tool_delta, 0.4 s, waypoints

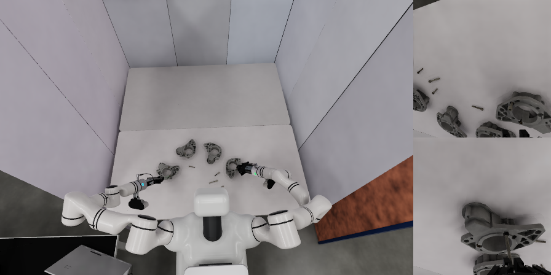R 178 1294 512, -53 73 43, -63 0 -78, 8. L -267 1243 427, 46 74 49, -89 40 23, 19. Camera 1386, -1 88 48, 100 1 0

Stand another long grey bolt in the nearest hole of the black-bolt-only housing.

R503499503500500500492 L500500500500500500501
